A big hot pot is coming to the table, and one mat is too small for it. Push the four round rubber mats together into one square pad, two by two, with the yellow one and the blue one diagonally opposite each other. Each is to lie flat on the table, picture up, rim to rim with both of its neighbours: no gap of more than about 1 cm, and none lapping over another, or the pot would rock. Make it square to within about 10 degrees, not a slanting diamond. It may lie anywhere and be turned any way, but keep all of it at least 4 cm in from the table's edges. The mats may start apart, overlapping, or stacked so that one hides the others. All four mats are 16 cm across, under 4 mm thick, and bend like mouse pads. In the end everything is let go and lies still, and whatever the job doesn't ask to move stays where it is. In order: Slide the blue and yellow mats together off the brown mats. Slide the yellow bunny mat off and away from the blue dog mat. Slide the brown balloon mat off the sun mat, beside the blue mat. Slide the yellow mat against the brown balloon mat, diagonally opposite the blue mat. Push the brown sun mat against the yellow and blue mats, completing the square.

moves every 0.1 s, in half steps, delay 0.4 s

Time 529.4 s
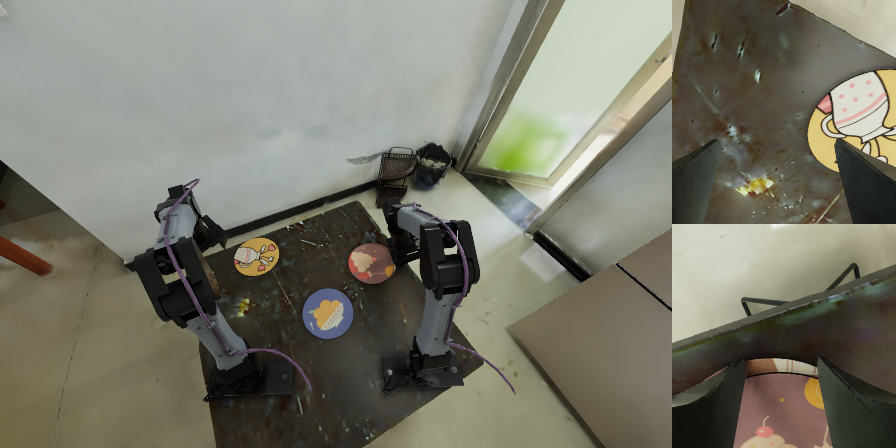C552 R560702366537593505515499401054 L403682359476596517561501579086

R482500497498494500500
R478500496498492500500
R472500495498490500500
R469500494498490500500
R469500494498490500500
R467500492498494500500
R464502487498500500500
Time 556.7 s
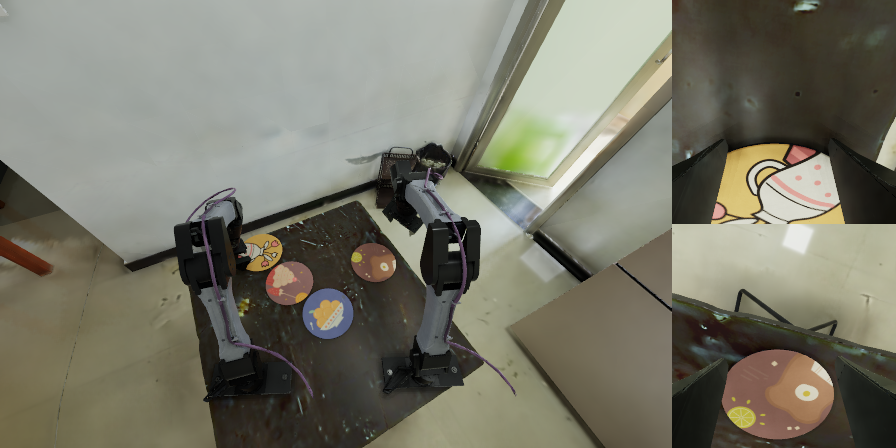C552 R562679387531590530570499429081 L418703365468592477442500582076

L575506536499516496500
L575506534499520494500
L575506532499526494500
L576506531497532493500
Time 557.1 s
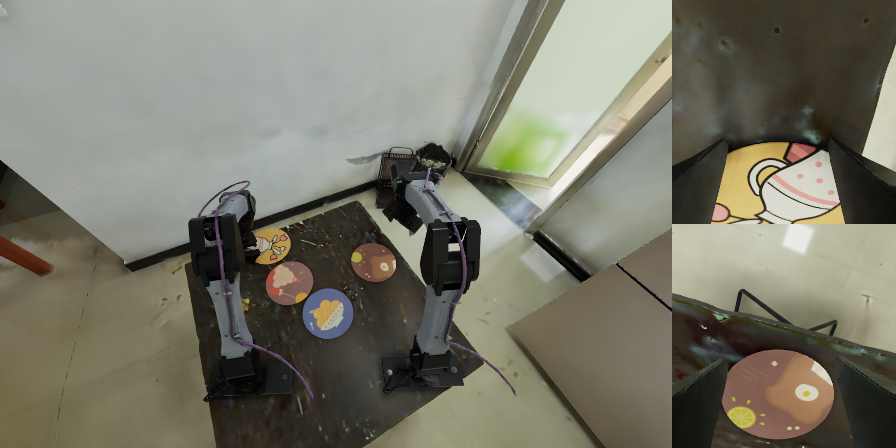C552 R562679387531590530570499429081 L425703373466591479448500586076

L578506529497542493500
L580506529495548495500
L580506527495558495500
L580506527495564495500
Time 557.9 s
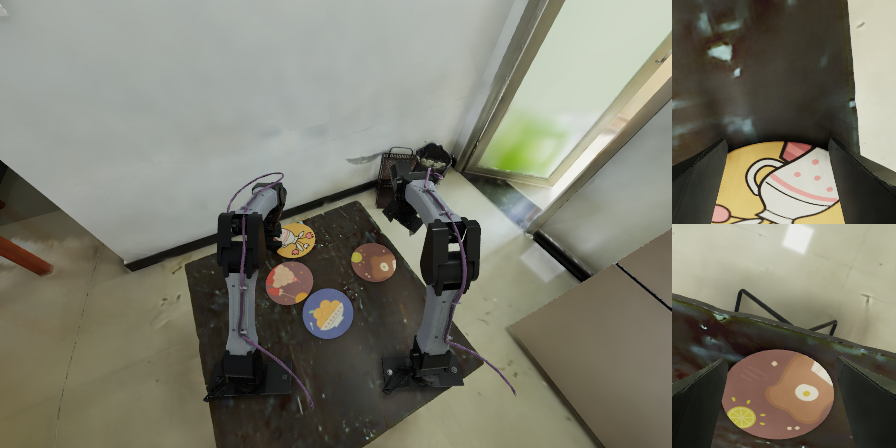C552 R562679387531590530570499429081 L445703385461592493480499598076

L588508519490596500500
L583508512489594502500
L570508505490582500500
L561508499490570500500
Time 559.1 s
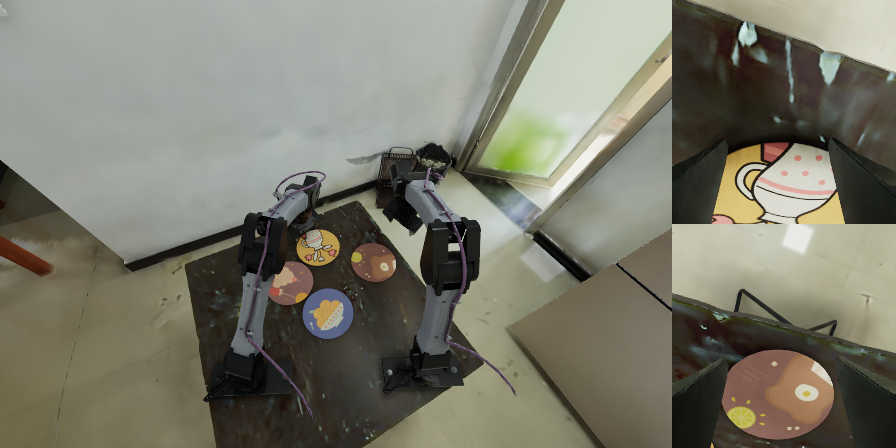C552 R562679387531590530570499429081 L472703397472592527571500570076

L516502489494510499500
L514502490496508499500
L509502496
L503502496
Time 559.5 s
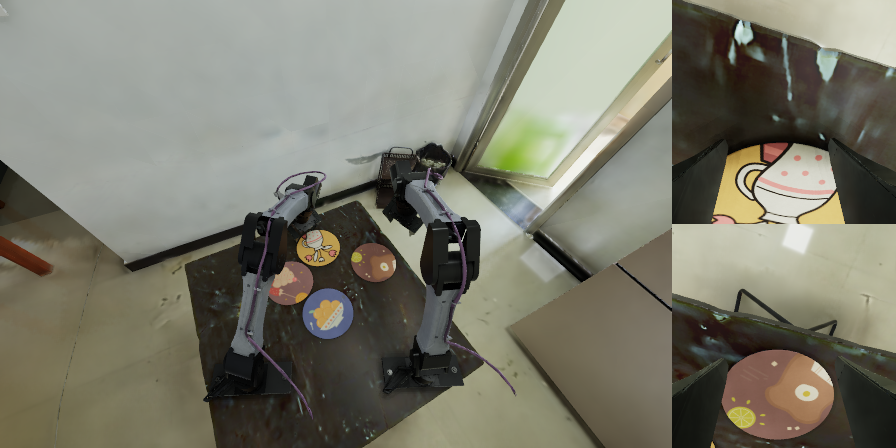C552 R562679387531590530570499429081 L473702396473592527572501569076

hold
hold
hold
hold
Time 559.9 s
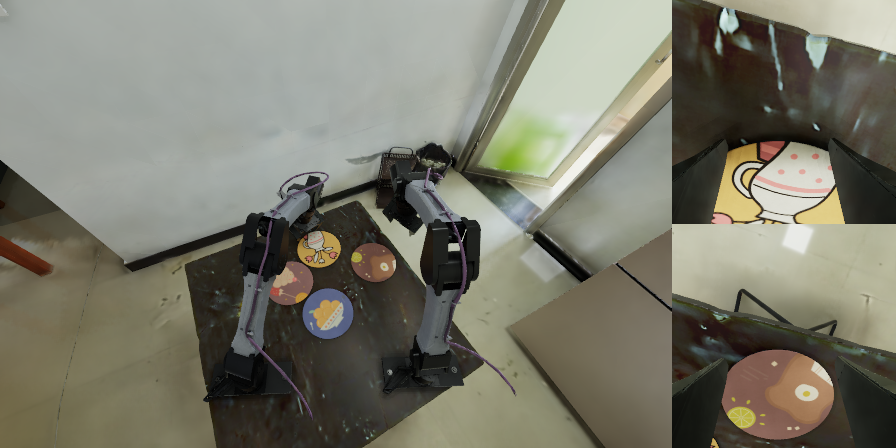C552 R562679387531590530570499429081 L475702396475593528575501566076

R496524509500506498490 L494482511507498503500
R490548519503510496490 L489462524515496505500
R484576521501516494494 L486438540525496507500
R480588519501522494500 L486414554533494508500
R478570496498516500500 L485384570543492508500
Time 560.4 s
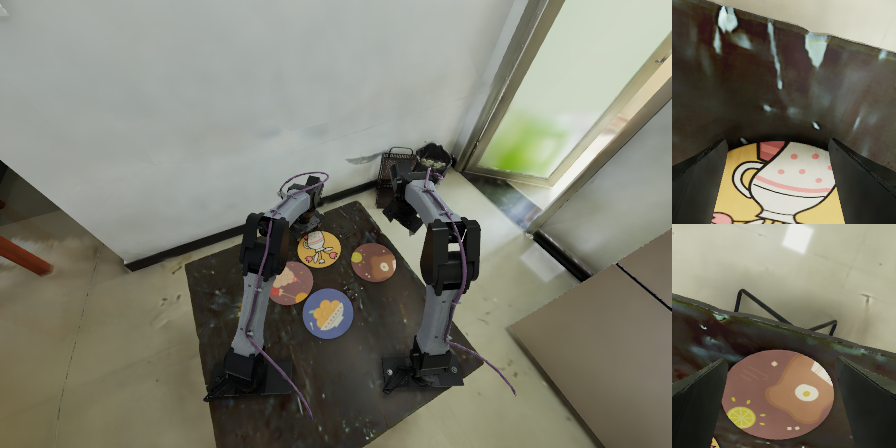C552 R562679387531590530570499429081 L475703396475593527575501566076

R481546472497510506500 L486358583550490505500
R487526463497506507500 L484338540537496499500
R484514464498504510500 L484320497523502494500
R482496474502502511500 L485312459514508488500
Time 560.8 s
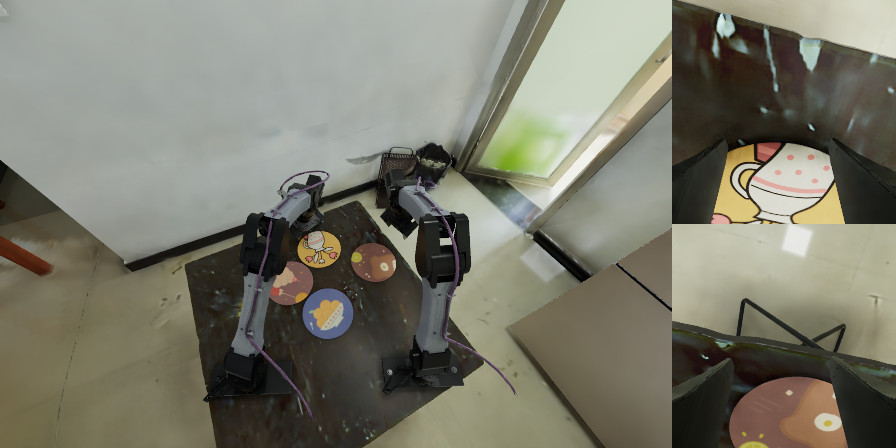C552 R562690391534590528565499424072 L475702397474592529575501566076

R481484482504500511500 L491310451516512481500
R483476491506500509500 L492324435512514478500
R486476497507500507500 L492340421509514475500
R487474502507500505500 L489362408505514474500
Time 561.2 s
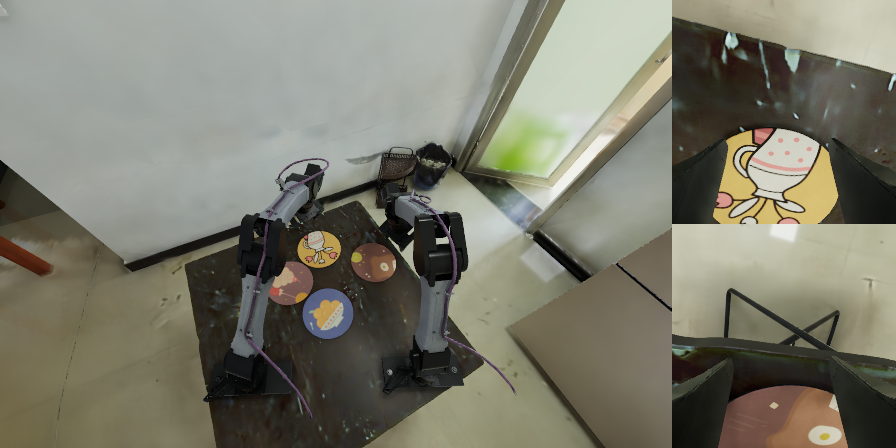C552 R560702383534592520562494422072 L474687399474590535576497565076

R487474502507498505500 L487380398503514474500
R487474502507498505500 L486414412502512478500
R491474504507500503500 L489438431505510483500
R495478507506500501500 L487460461506504489500
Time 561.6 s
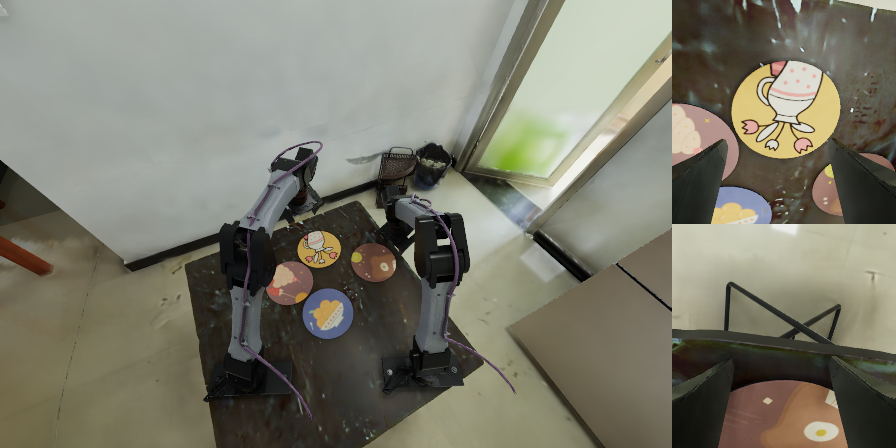C552 R560702382532593519562495422072 L476666386486593535581490558076

R497486506 L486470479507500493500
R497494504 L481472490509496498500
R497496504 L479470494509496498500
R497496504 L478466496511494498500
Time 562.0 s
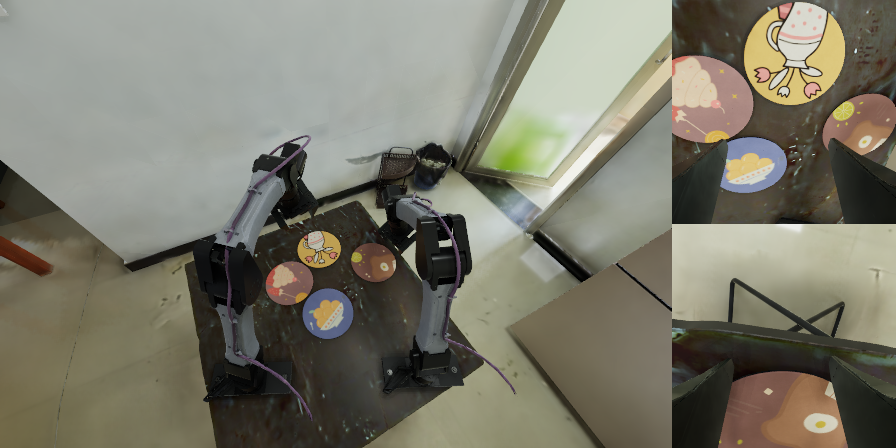C552 R559700381530593521562498422072 L476656373498594533584484551076

R497496504 L478466496511494498500
R499496504 L482470497510494500500
R499496504 L490478498508496500500
R501496504 L496494501
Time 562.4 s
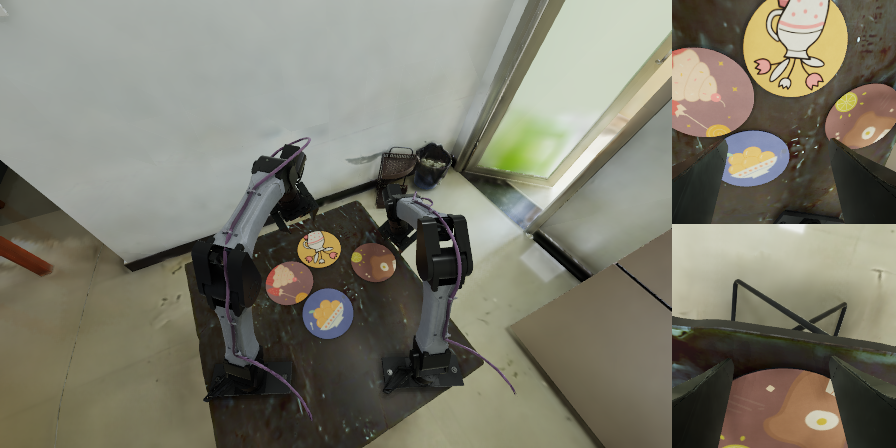C552 R559700381530593522562498421072 L477656372500595531585483550076

R501496506 L495504503
R501496506 L497504504
R501498504 L497502504
L497502504
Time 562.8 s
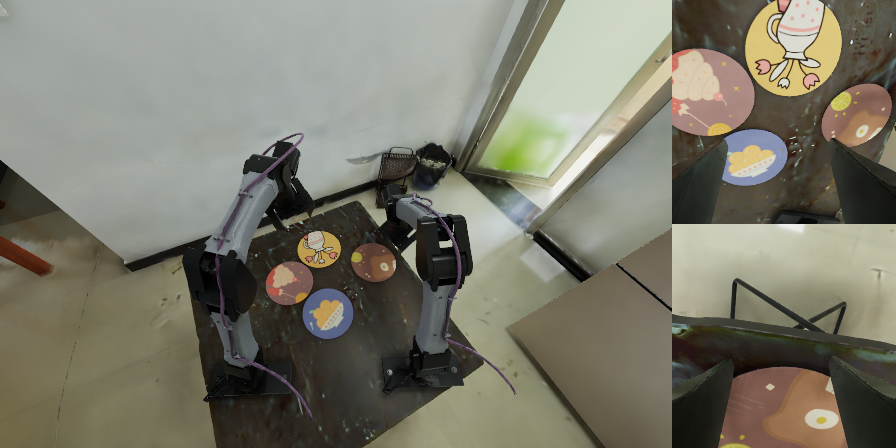C552 R558700381530593521562498421072 L475652371501593535584480551076

hold
hold
hold
hold
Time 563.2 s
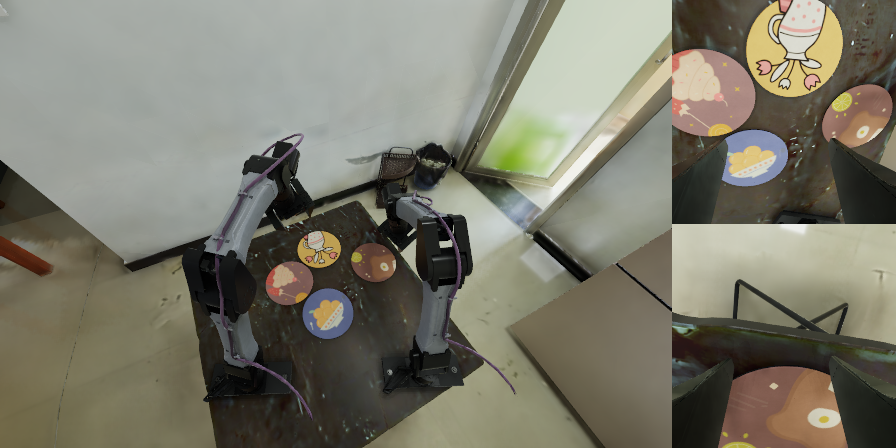C552 R558699382530593522562499421072 L474652371501593536584480551076

R501510496
R501516494
R501522492
R502526488
R503530482
R504530478
R504526480
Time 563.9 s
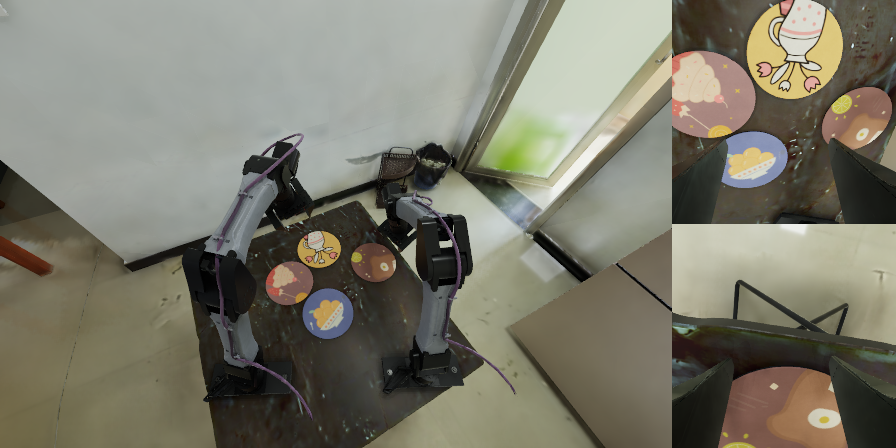C552 R558699382530593523562499421072 L474652371500593536583480552076

R504524480
R503524482
R503522482
R503522482
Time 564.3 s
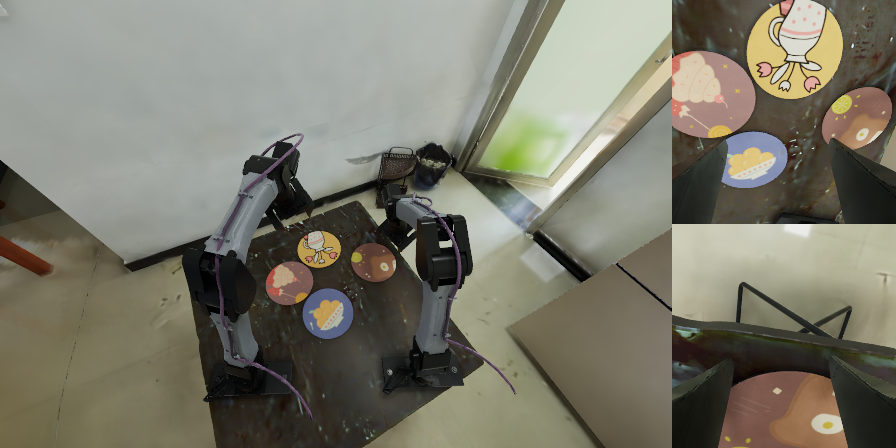C552 R558700383530592524562500421072 L474652371500593536583480552076

R503516484
R501510492
R500504498
hold
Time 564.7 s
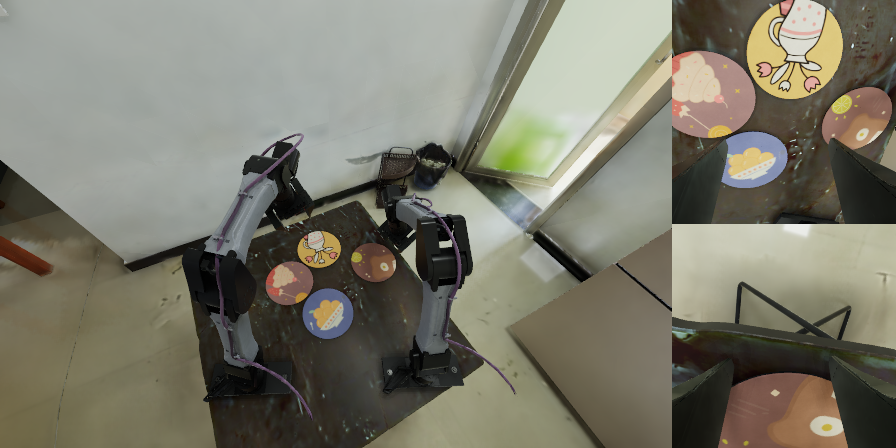C552 R558701382530593523562500421072 L474652371500593536583480552076

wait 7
R495506495
R489510492
R480508486
R471506480
R463508471
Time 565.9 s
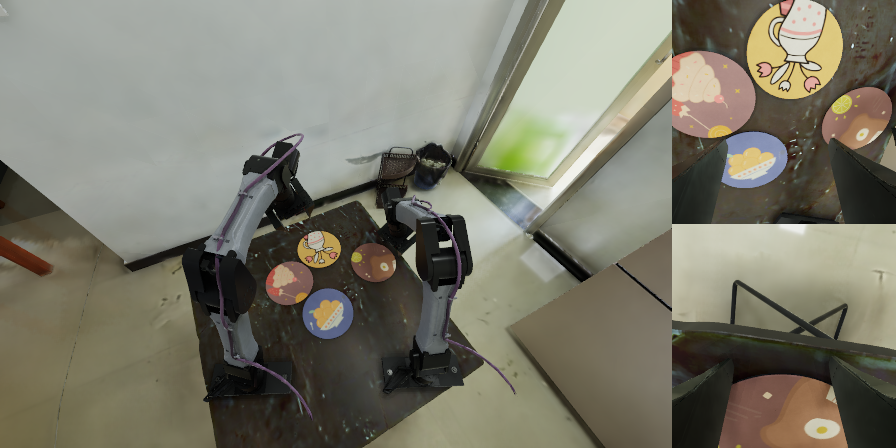C552 R558702381530593522562499421072 L474652371500593536583480552076

R458508466497502504500
R453508459497504506500
R451508456495506505500
R444508451495508507500
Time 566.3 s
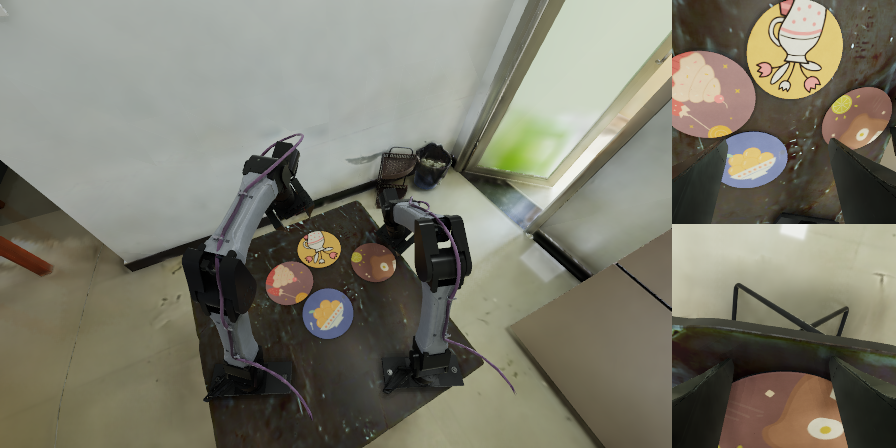C552 R557703381532592523562499421072 L474652371500593536583480552076

R439508446494510509500
R437508443494512511500
R439508444493514513500
R450508452493514513500
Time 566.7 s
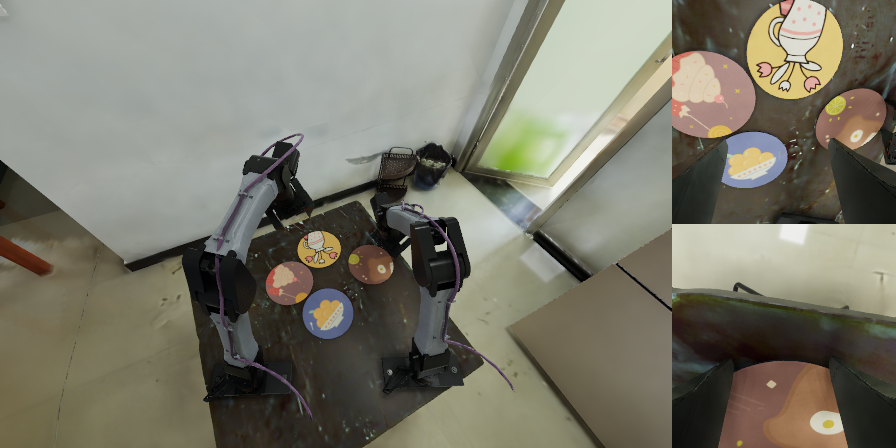C552 R552703377535591525561498421072 L474652371500593536583480552076

R455508457493512513500
R460510462492510513500
R464510465491508515500
R467506467491506515500
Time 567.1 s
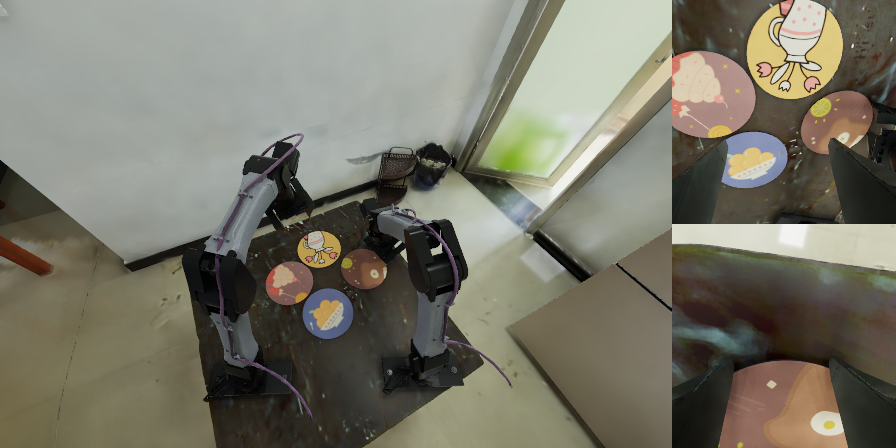C552 R547702372537590525559498419072 L474652371500593536583480552076

R471504470491504515500
R471504472491502515500
R472504474492502513500
R474504475492502513500
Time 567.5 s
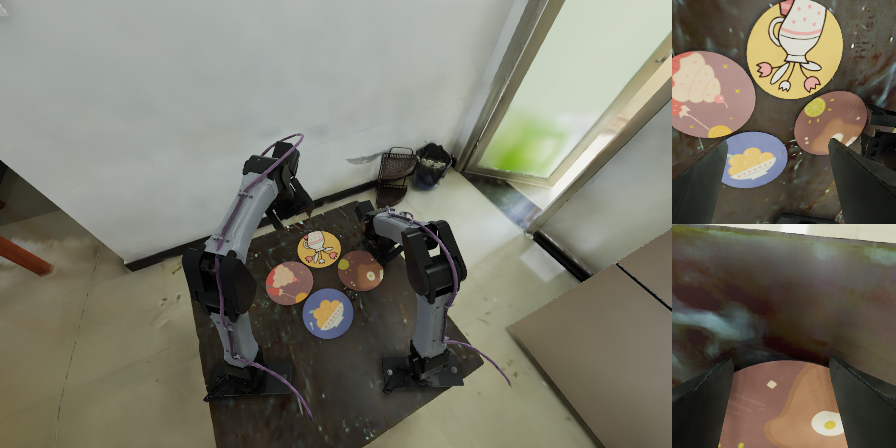C552 R544702370538589524555499416072 L474652371500593536583480552076

R474504475492502513500
R474504475492500513500
R477504479494500511500
R481504482494500511500
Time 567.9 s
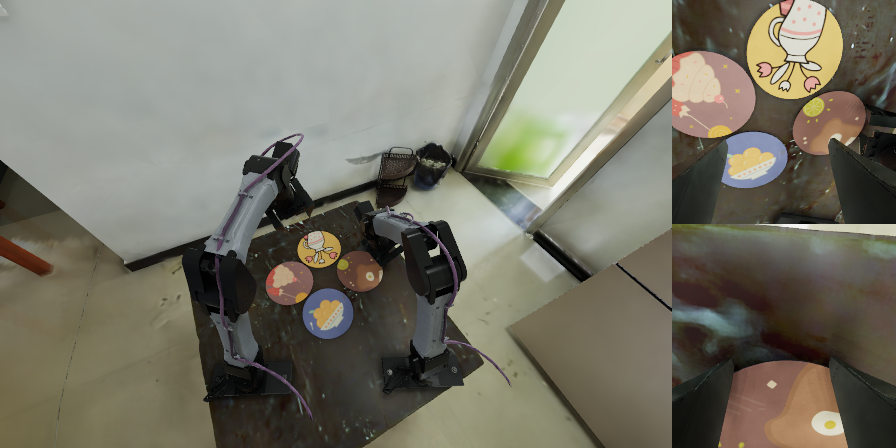C552 R543702369538590523554499416072 L474652371500593536583480552076

R484502487494500509500
R489502492495500505500
R495502495
hold
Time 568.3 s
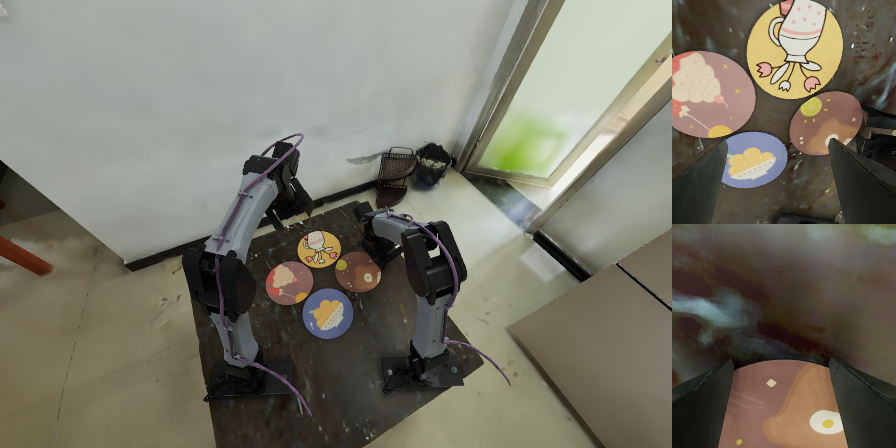C552 R542702368536591522553499415072 L474652371500593536583480552076

hold
hold
hold
R501486525509500498500
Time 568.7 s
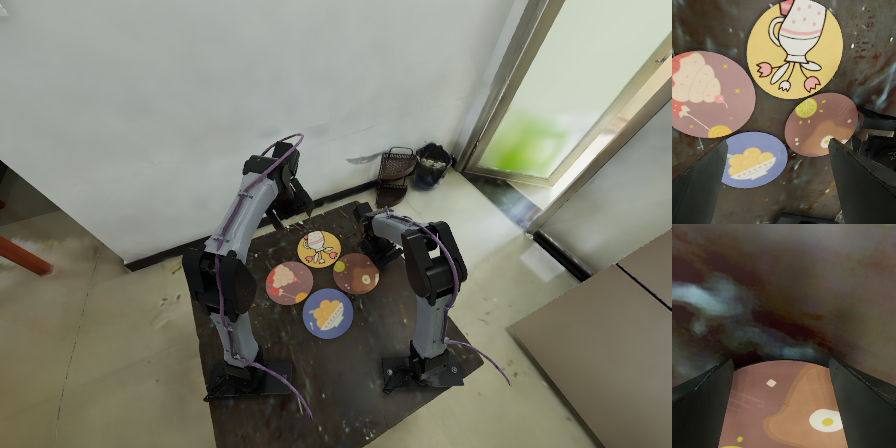C552 R540703366533592520553499415072 L474652371500593536583480552076

R504470545518500493500
R504456564524502490500
R505440580530502489500
R510420596539504489500
R518406599543508488500
R522382565527498495500
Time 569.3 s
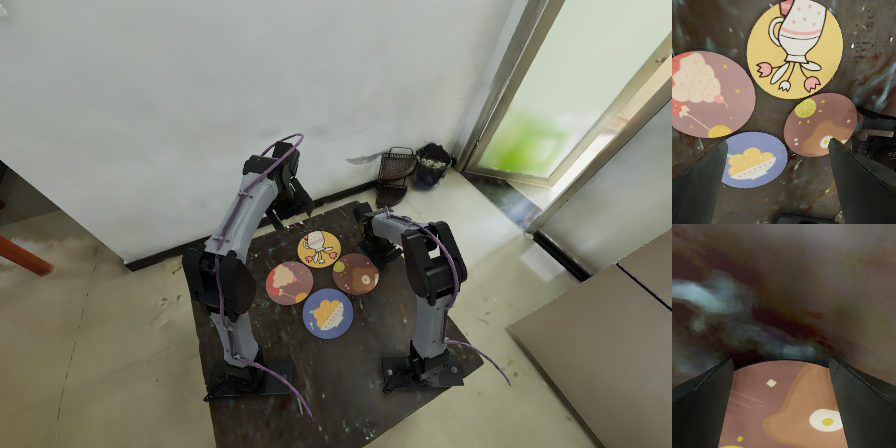C552 R540703366533592520553499415072 L474652371500593536583480552076

R525356531513488505500
R523342498505476517500
R521338488503468527500
R519372485506468523500
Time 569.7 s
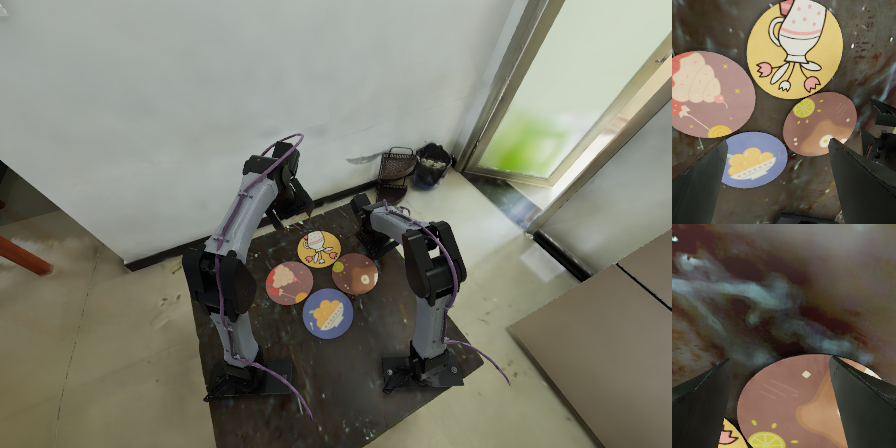C552 R537695374531590529554508416072 L474652371500593536583480552076

R514408488506470520500
R514444503508480510500
R517460515512488502500
R520464524514496499500
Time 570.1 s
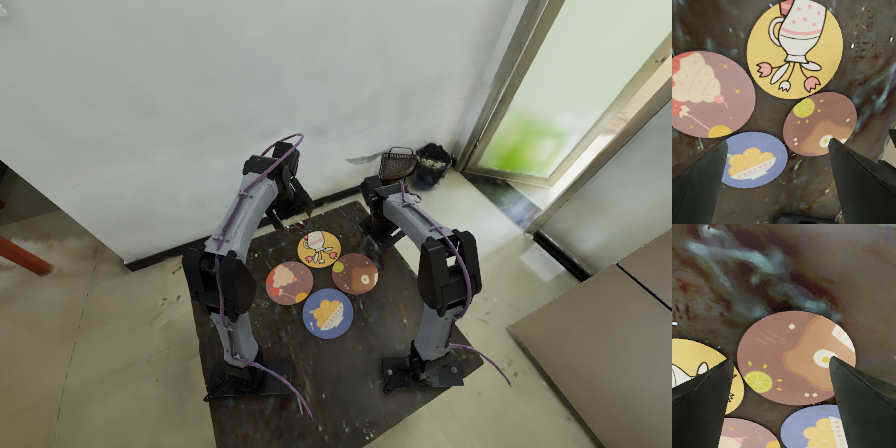C552 R538679370521594526560508421072 L474652371500593536583480552076

R526464525515500495500
R527464528516502493500
R529464528518502493500
R526468525516502493500
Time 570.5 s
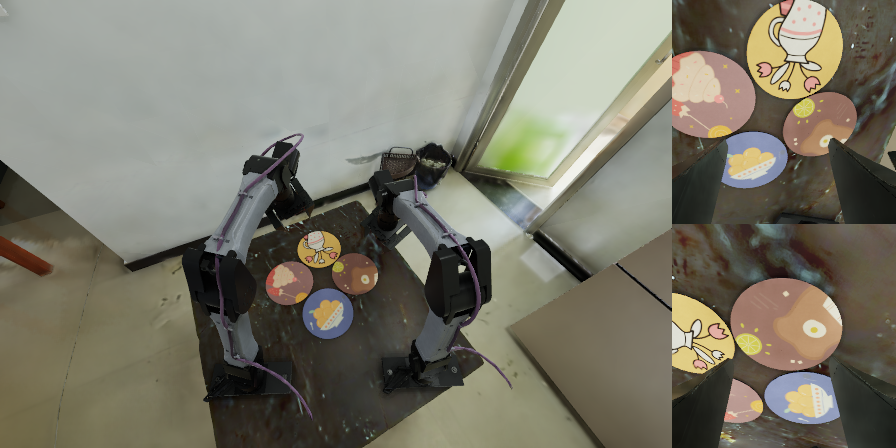C552 R536672365507597524568513428072 L474652371500593536583480552076

R519476520511502494500
R512488514507502495500
R505498507
R502502502
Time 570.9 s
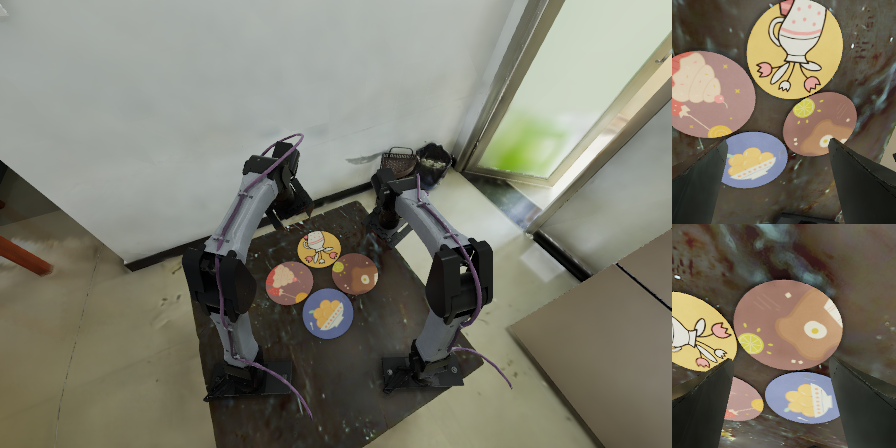C552 R537669366506596526569515429072 L474652371500593536583480552076

hold
hold
hold
hold
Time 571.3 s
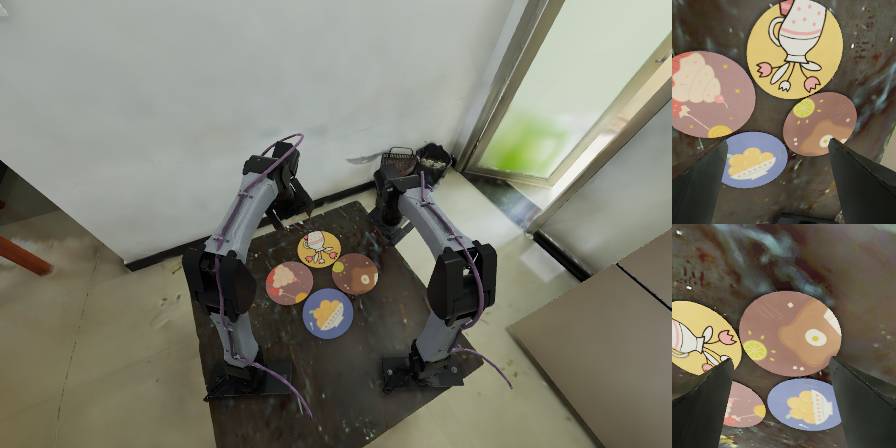C552 R539667368509595530569516429072 L474652371500593536583480552076

hold
hold
hold
hold
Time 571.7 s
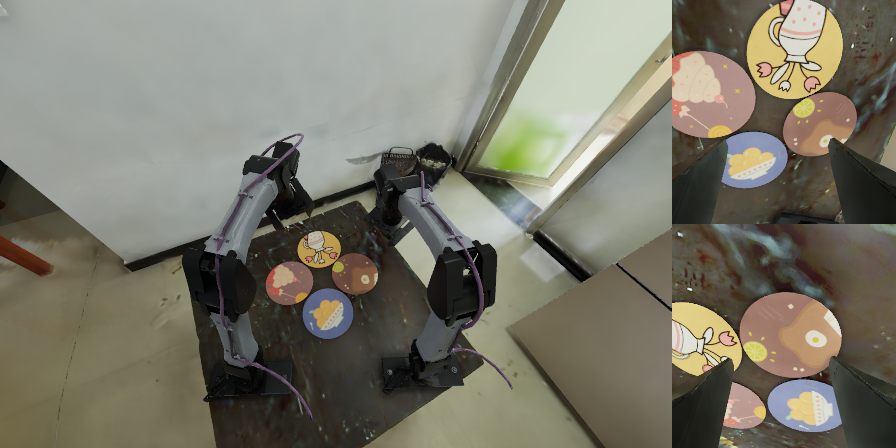C552 R540667368509595530569516429072 L474652371500593536583480552076

hold
hold
hold
hold
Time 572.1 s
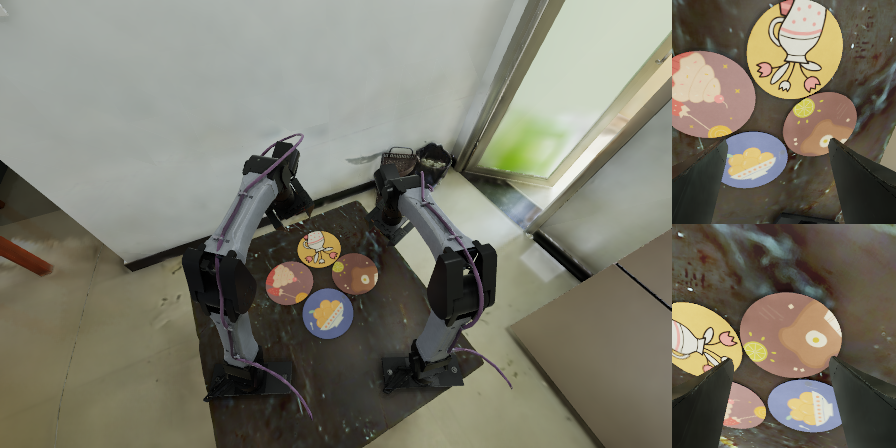C552 R540667368509595530569516429072 L474652371500593536583480552076

hold
hold
hold
hold
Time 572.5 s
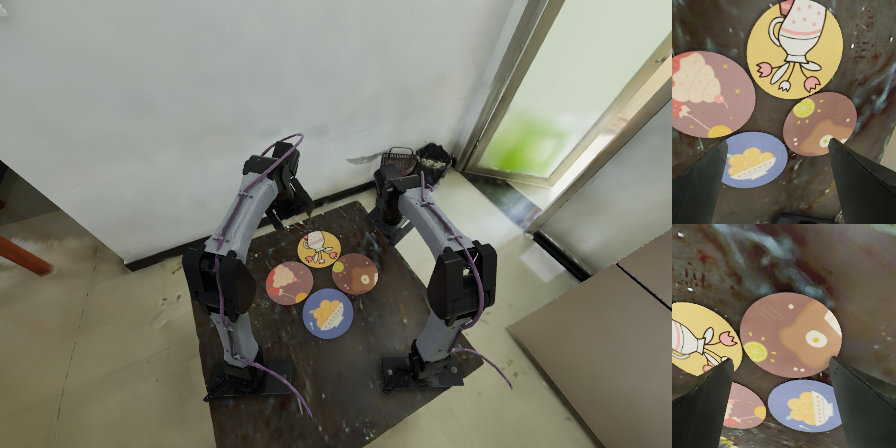C552 R540667368509595530569516429072 L474652371500593536583480552076

done
